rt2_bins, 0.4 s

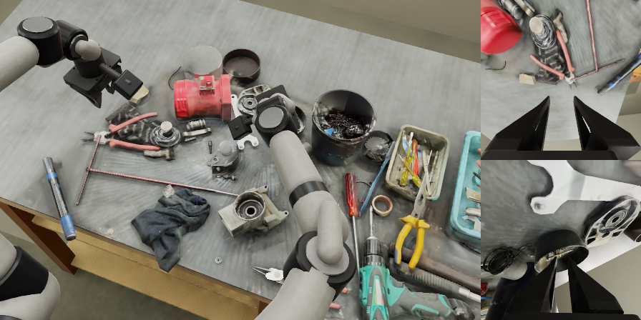R 646 -59 41, 45 -10 -89, 72 63 29, 18. L 505 304 137, -1 0 -100, -98 18 1, 41. Camera 4 -191 947, 48 18 -86, 35 -94 0

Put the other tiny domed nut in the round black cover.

0 128 128 128 128 128 128 201 128 128 128 128 128 128 135
